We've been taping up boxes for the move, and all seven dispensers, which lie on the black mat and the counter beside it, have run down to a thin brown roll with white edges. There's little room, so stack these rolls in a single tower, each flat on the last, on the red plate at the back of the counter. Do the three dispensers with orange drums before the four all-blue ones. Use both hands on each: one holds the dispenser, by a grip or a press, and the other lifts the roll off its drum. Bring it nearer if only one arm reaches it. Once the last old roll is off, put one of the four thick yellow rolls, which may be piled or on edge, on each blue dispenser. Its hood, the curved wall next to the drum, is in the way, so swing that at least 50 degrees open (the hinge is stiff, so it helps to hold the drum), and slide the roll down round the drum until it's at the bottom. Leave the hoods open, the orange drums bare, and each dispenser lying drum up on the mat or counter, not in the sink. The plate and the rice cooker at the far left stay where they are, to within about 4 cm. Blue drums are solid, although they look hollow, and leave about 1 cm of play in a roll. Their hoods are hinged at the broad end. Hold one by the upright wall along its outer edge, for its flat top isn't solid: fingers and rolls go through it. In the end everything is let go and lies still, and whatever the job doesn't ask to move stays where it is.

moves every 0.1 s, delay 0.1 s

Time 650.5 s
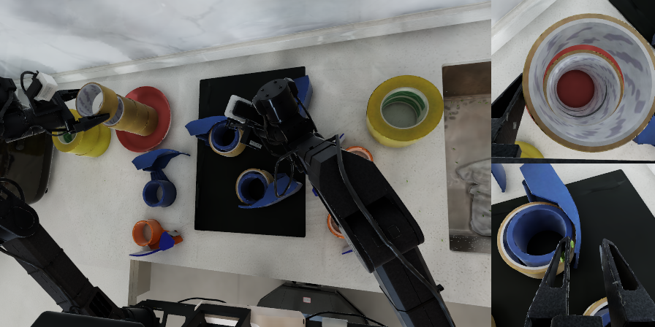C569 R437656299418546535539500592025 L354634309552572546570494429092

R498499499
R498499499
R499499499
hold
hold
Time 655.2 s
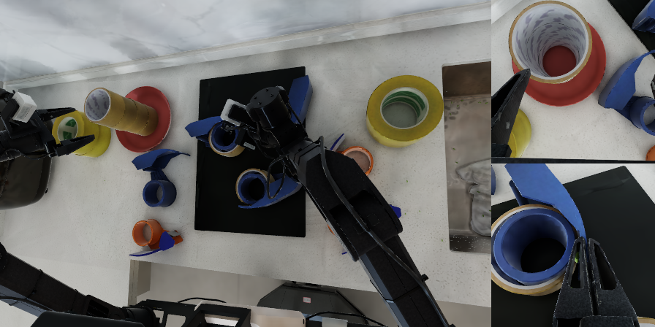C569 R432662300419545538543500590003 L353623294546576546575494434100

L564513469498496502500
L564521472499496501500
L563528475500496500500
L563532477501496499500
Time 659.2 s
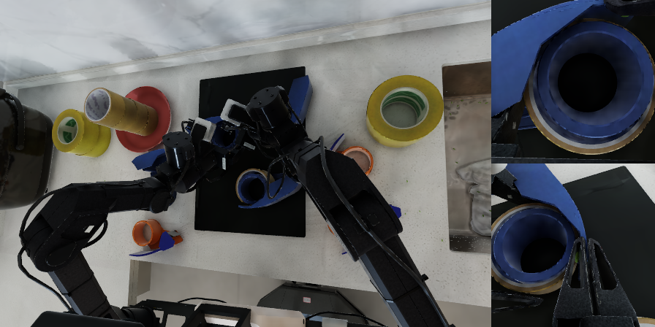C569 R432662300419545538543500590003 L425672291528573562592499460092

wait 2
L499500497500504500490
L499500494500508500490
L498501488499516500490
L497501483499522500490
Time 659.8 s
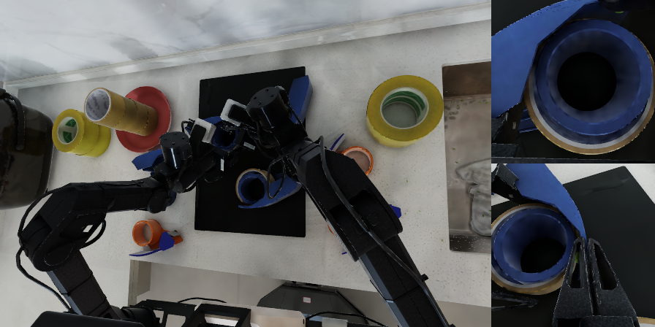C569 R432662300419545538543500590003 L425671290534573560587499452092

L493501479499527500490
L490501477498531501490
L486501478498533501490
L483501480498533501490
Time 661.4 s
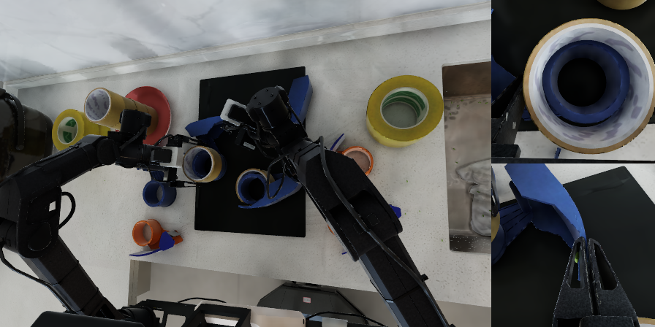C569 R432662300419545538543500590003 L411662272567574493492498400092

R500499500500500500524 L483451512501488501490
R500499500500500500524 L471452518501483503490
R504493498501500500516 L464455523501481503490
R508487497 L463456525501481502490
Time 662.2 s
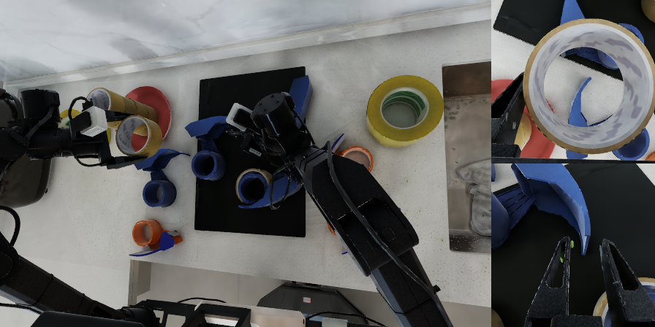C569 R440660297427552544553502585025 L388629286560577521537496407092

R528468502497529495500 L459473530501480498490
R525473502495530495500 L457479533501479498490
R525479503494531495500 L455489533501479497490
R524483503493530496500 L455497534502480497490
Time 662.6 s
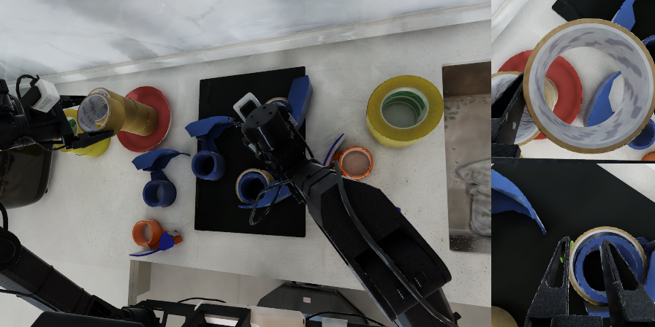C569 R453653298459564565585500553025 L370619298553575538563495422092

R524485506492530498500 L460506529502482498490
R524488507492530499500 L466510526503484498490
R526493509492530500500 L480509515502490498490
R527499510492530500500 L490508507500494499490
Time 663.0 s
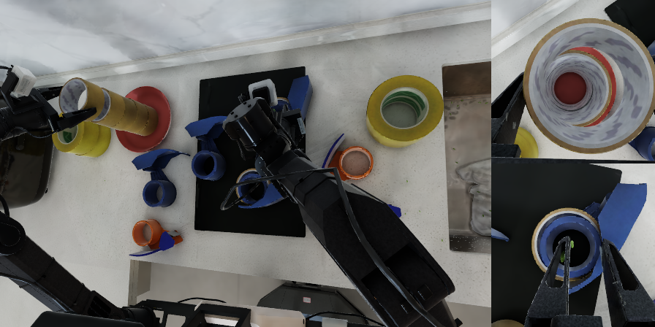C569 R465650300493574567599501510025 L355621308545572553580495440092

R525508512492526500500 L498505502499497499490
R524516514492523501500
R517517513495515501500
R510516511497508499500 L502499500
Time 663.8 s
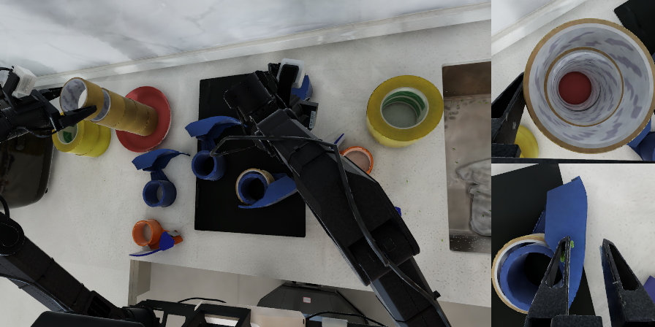C569 R475657305516582555596500471025 L353623309543572554582494443092

R501497503
R501498502
R501498501
R500498501
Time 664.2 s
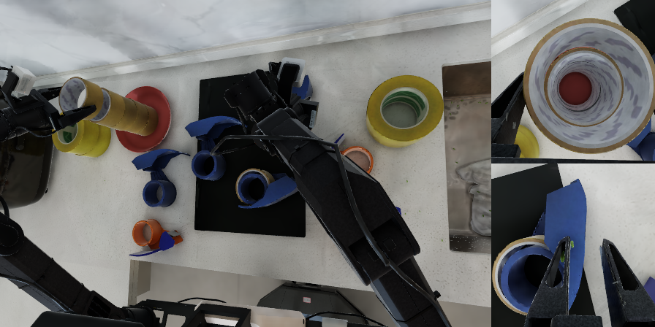C569 R476656306516582555596501471025 L353622309543572554582494443092

hold
hold
R502505505 L500504499
R504511510500499500500 L500507498
R506520515 L501512497
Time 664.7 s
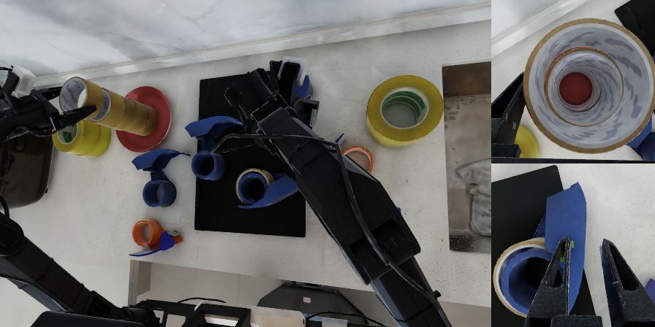C569 R476657307516581556595502470025 L353623309543572554582494443092

R507527516 L501513497
R505525512 L501511498
R503519507 L501510499
R500511503 L502505500
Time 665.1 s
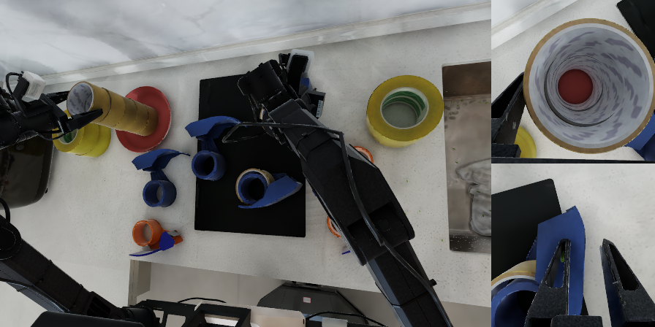C569 R478663313516581556595502470025 L353628309543572554582494443092

R499505501 L502504499
R499502500499498499474 L502504499
R499501500499498499474 L502504499
R499501500500499500488 L502504499
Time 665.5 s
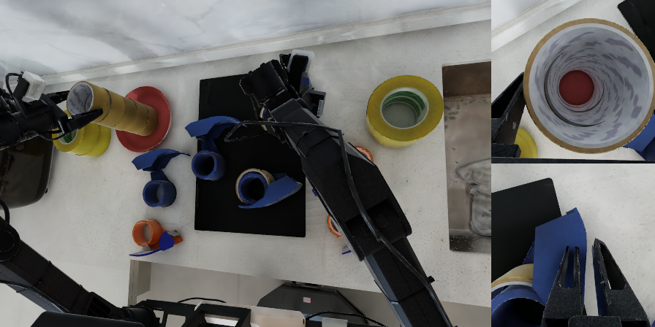C569 R478665313516581556596501471007 L353628309543572555582495443092

L502503499
L501503499
L501503499
L501503500
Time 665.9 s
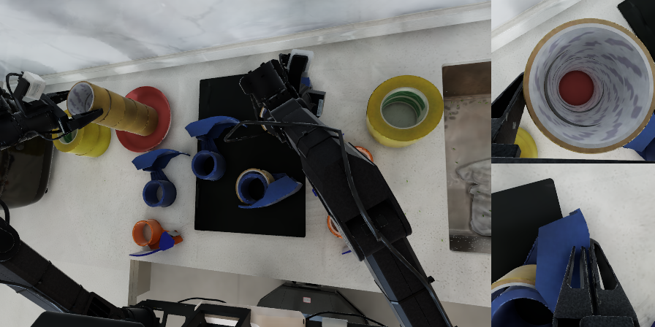C569 R478665313516581556596501471003 L353628309543572555582495443092

L501503500
L500503500
L500502500
L500502499
L500502500
L500502500
L500502499
R500496500 L500502499500500500514
R500490500 L500502499500500500509
R499476498500497500498 L497496496499500500507
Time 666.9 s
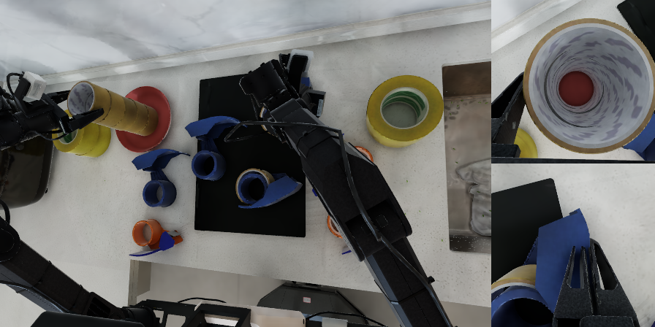C569 R478665313516582556596501472003 L353629309543572554582494443096

R498463498501495500498 L493483494
R499464494502489501498 L486466489504500501500
R497470491503484502498 L480457484505499501500
R501490489503485502498 L486454479505502502500
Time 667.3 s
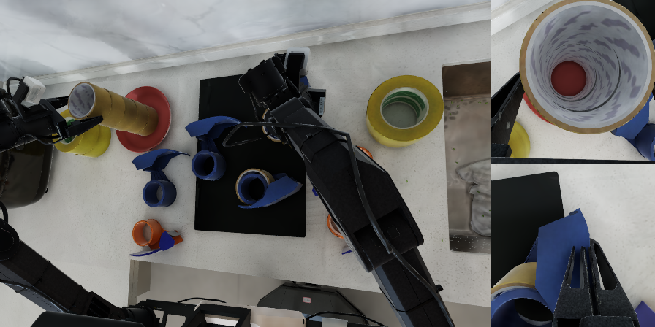C569 R478659310510583555599498484003 L351627304545573551581490443100

R504505493503487502498 L497457476505506502500
R506512497502493501498 L521466473505510501500
R505512500 L540474471505513500500
R501507503 L557486472505516499500
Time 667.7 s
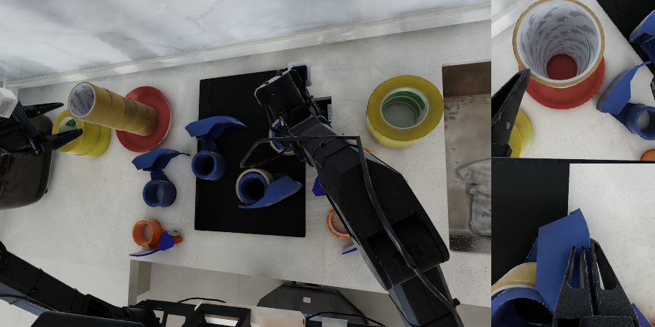C569 R479664306500583556600500500003 L354616294549573548575493435100

R500507503 L562496478505517499500
R501503502 L563507484504517499500
L562513489504516499500
L561518493504516499500
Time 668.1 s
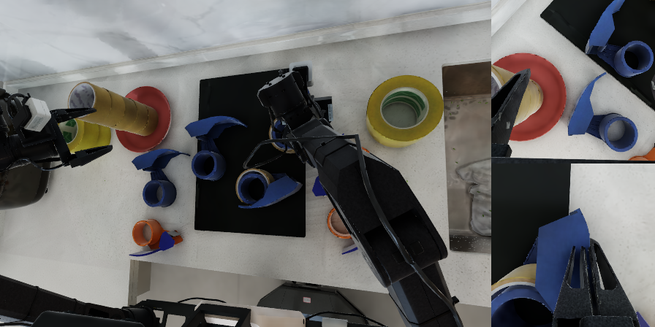C569 R478665308499582558600501500003 L378617288560570538559494419100

L561520495504515499500
L560523498504515498500
L560526499503515498500
L559528501503513498500
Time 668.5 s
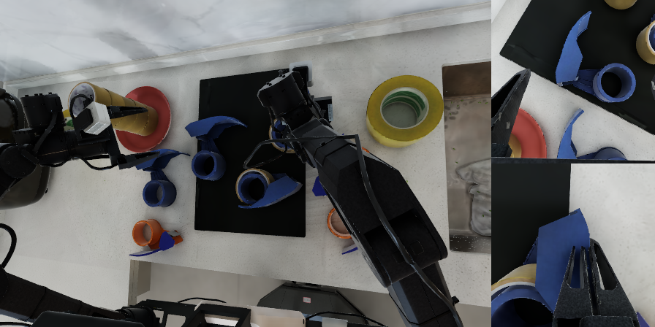C569 R478665308499582558600501500003 L402628287568569527540496409100

L560527501503513498500
L561526500503512498500
L561525502503512497500
L561524502504511497500
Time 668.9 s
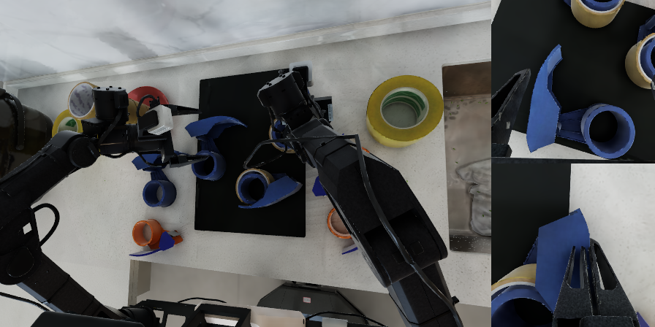C569 R478665308499582558600501500003 L426642286572568514523495403100

L560526503504510497500
L554525502504509497500
L548523504504508497500
L532514506504504498500
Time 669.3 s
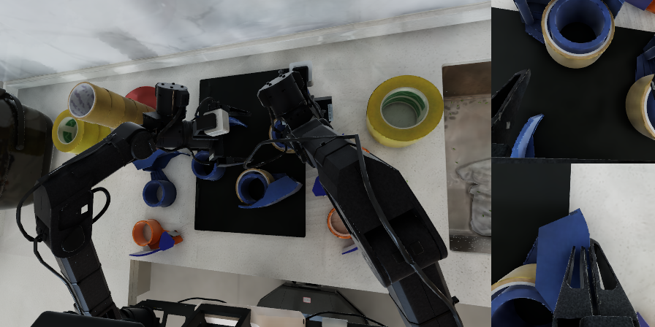C569 R478665308499582558600501500003 L448655286575566504509496401100

L519507506503502498500
L507497507503500498500
L502491508503499498500
L501489507503499498500
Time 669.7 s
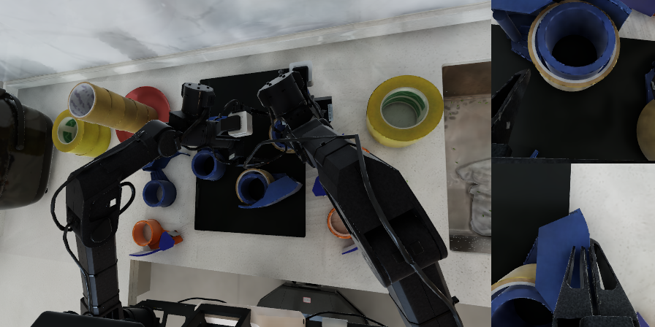C569 R478665308499582558600501500003 L455661286575566502506496400100

L500488507503500498500
L500489506503500498500
L500490506503499498500
L499492505
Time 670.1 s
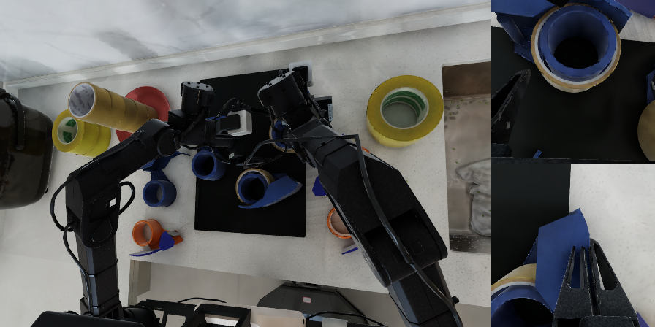C569 R478665308499581558600501500003 L455660287576566503506497400100

L499494503
L500498502
hold
hold
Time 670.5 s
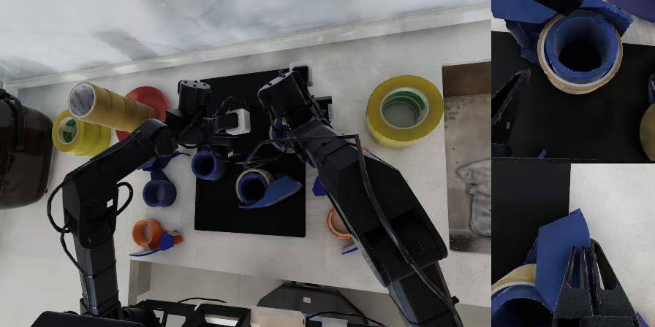C569 R478665308499581558600501500003 L455659287576565504506499400100

L505504502
L510510504500499500500
L512515502
L513517498
L514516498
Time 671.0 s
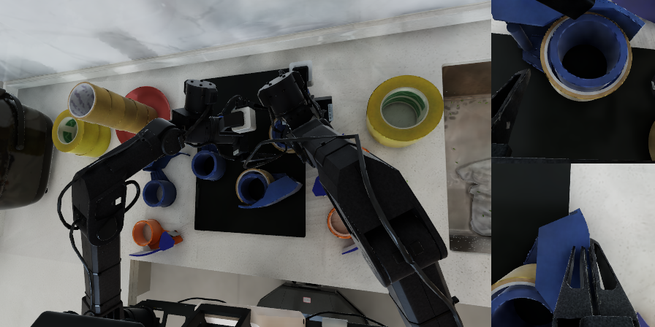C569 R479665308499581558600501500003 L458662289576564505507499400100

L514515500
L514516501
L514517501
L513515501
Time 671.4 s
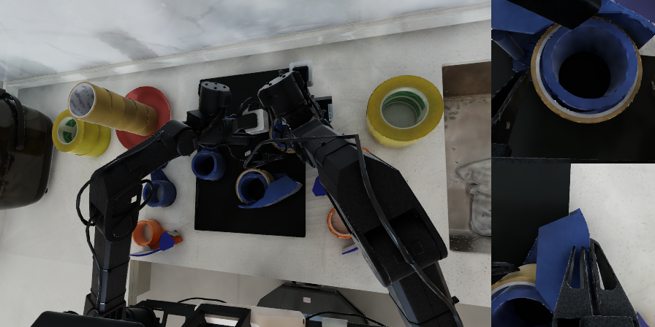C569 R479665308499581558600501500003 L463667289576564504507499400100

L512513501
L507507501
L503503499
L501501499500499501460
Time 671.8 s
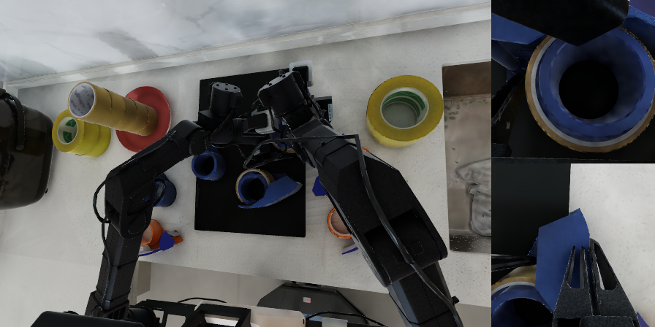C569 R479665308499581558600501500003 L466671290577564505507499400100

L501501499500499501460
L501501499500500500460
L500501499500500500460
L500501499500500500460
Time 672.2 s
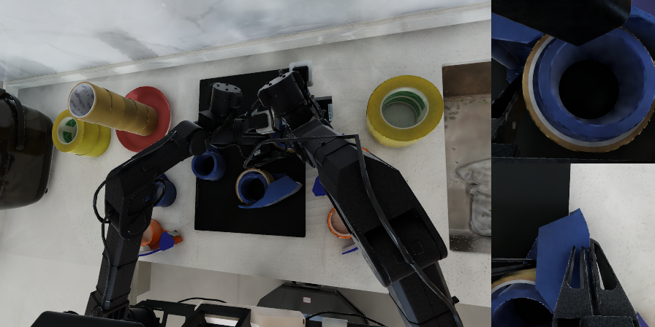C569 R479665308499581558600501500003 L466672290576565505507499400093

hold
hold
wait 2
R500500501500496500498
R499500502500493500498
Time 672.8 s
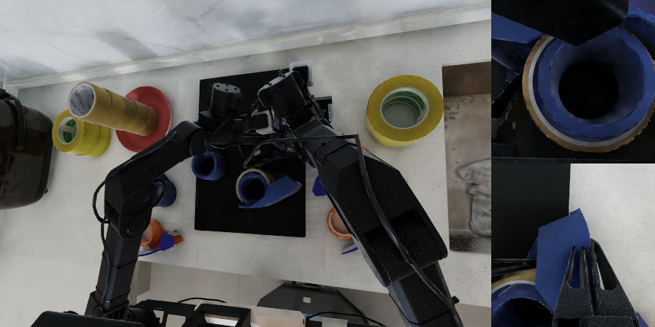C569 R478665308499581558600501501003 L466672290576564505507499400093

R500500504500487501498
R499500504500481500498
R499500505500476501498
R498500506499473501498
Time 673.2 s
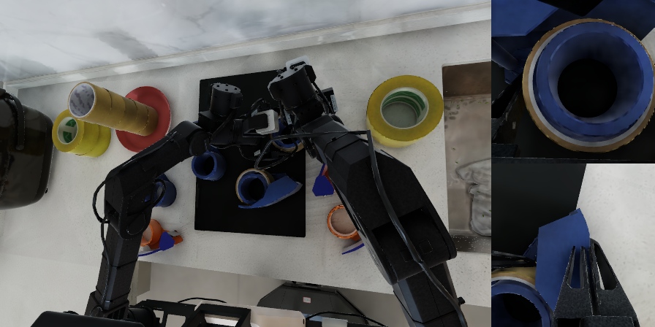C569 R478665310489581557598500519003 L466672290576564505507499400093

R498500506499472500498
R497500507499471500498
R495501507499471500498
R494501506499472501498
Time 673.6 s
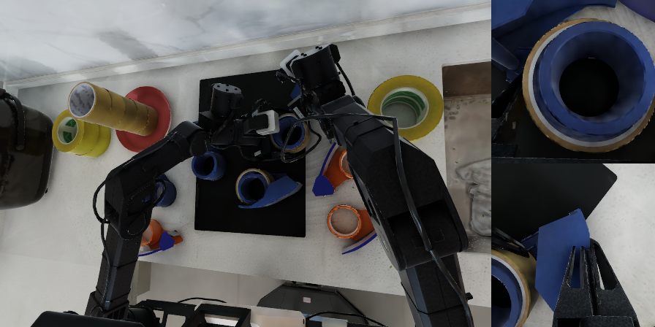C569 R477665313465581546579499562003 L467671289576564505507499400093

R493501505499475501498
R494501504499478500498
R494501503500485500498
R494501502500490501498
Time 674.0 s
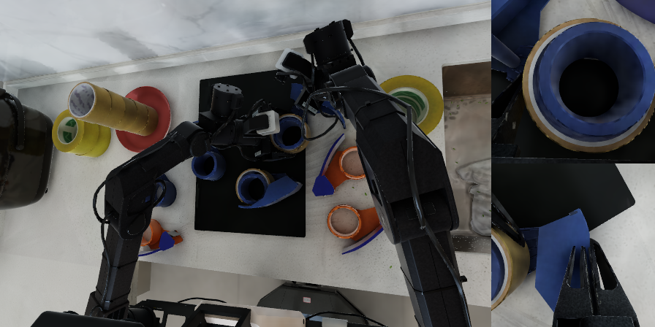C569 R475665315452582531554500584003 L467671289576564505507499400093

R496501501500495500498 L500492501
R497501500 L500485501
R497501500 L500471501
R497500500 L501457502
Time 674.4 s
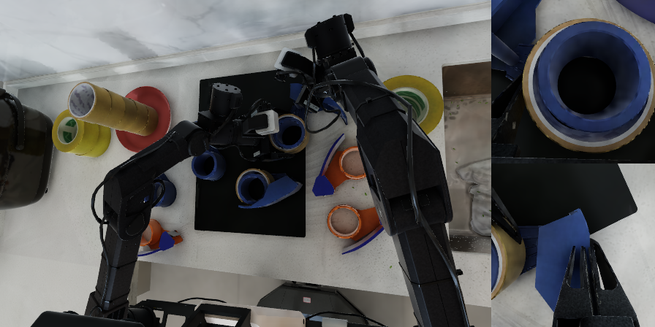C569 R475665315450582528549500587003 L466670289576565504507498400093

R497501499 L498457502
R497501499 L493464500502498498490
R497501499500499500524 L473470496500497498490
R498501499500499500524 L456469493499496498490
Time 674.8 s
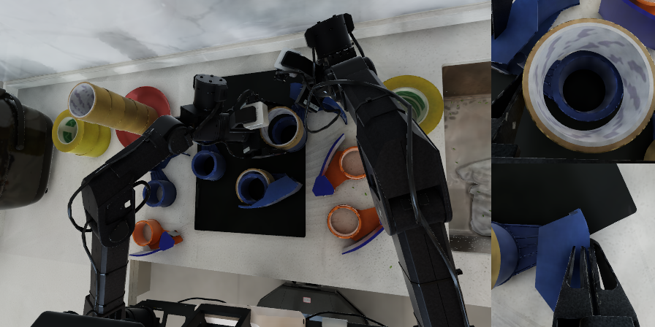C569 R475665315450582528549499587006 L464656289576564506509499400093

R500493497500499501516 L442465495500495498490
R504482497 L437462496501495498490
R510469495502502501500 L438461496500494497490
R515458494503504501500 L438462497500494497490
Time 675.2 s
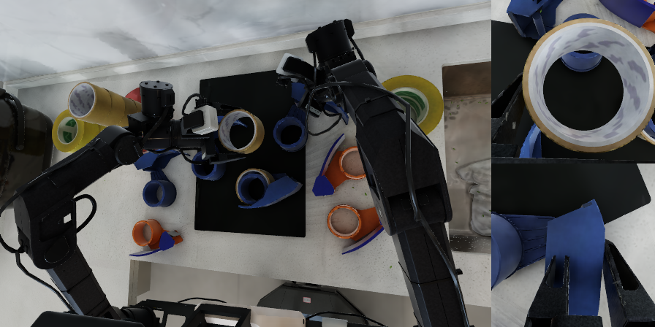C569 R475668313451583525548501588025 L445645286577563510514498401093

R512455491502515499500 L439461500500493498490
R507457487500524496500 L440460503500492498490
R494461481498526495500 L443458509500490498490
R486465479498527496500 L444458512500488499490
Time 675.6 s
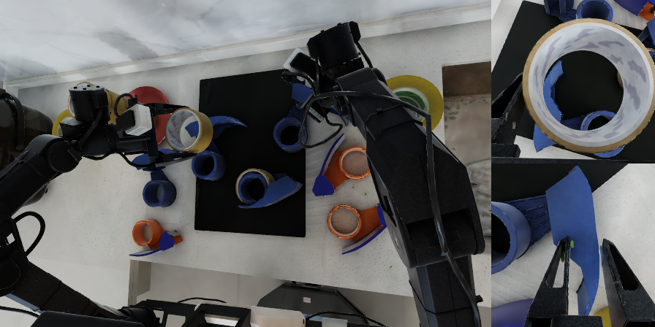C569 R482659308462587531565502576025 L422630286578560517523497403093

R483471480497528497500 L446459518501486500490
R483477479495529498500 L446461521501484500490
R482481480494529499500 L446467524500483501490
R481482482495529500500 L445472525499483502490
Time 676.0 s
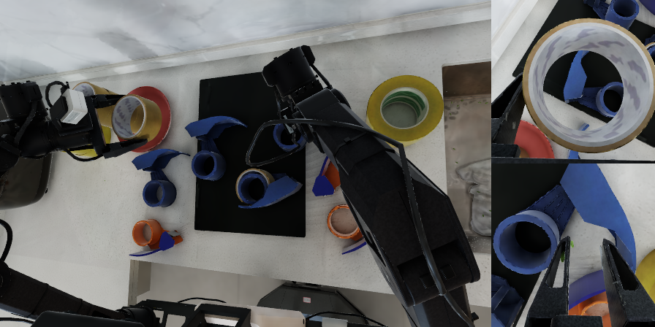C569 R479652299485592536592499539025 L400616291574560531541496409093

R480485482496529501500 L444480527499482501490
R480492479496529501500 L443488527499482501490
R480496477497529501500 L442495526498482502490
R480497476499529501500 L442498526498482502490
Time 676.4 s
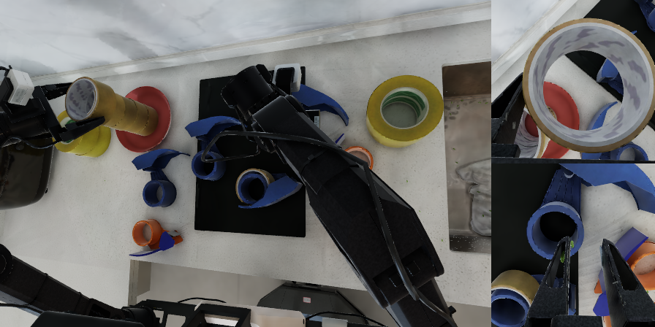C569 R474647290504595532599500488025 L375607301561563548565495424093

R480499471501528501500 L448504524498483502490
R480501467502527500500 L454509520499485501490
R480505461502525499500 L473510512499491500490
R480508458503523498500 L487508506500495501490
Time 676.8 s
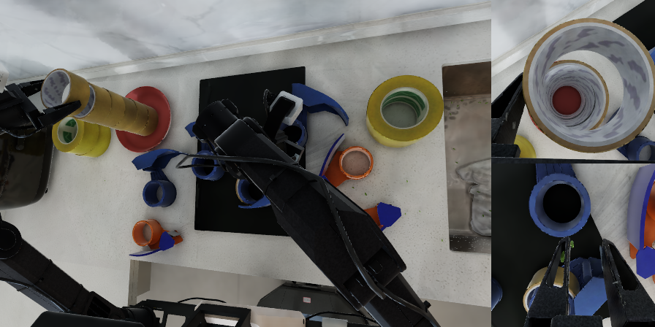C569 R469648278518594529584501446025 L356610308548566558580493440093

R481511454503521497500 L497503502
R482513451502519496500
R485514455502516496500 L501498499
R487514460501514497500 L502498500
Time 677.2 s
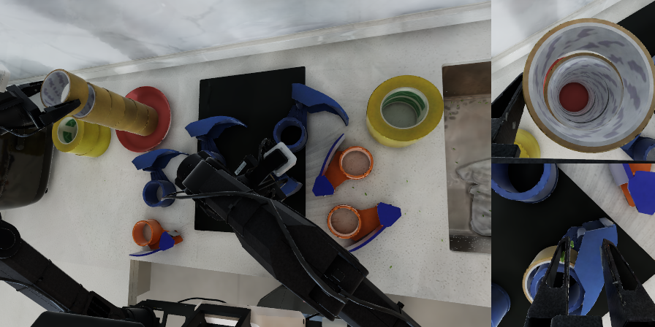C569 R464653261531592526561502421025 L353612309546567559582494443093

R492510474500511498500 L502498500
R495506485499507499500 L501498500
R496502495500504501500
R497499499
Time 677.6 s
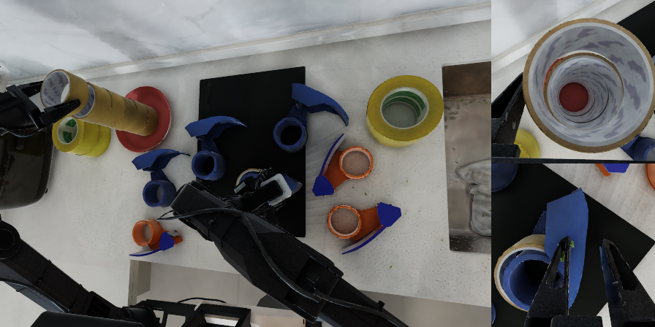C569 R462657252538590522550500413025 L353612309546566559582494443093

R497497500
R497497500
R497497500
R497497500
R498497500
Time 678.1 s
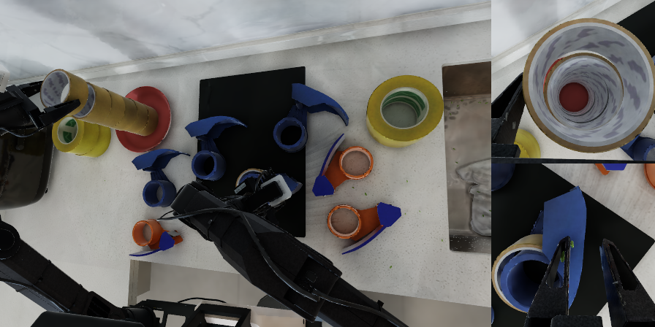C569 R462657251538590521549500413025 L353612309546566559582494443093

R499498500
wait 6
R503505501 L500503499
R506511502500501500500 L500506498
R510517504 L500511496
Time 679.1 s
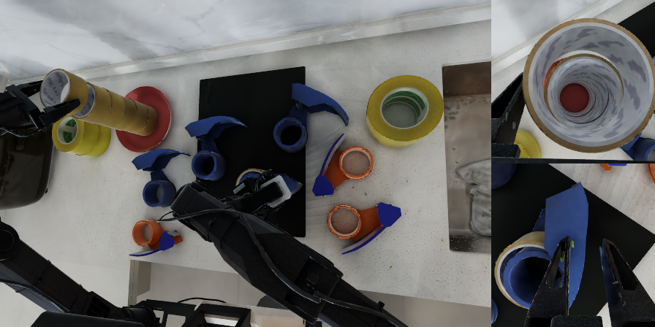C569 R461658251536591522549502413025 L354612309546566560582495443093

R513521506499502499500 L499515495
R511517505 L499514496
R509513504 L500512498
R505507502 L500507500
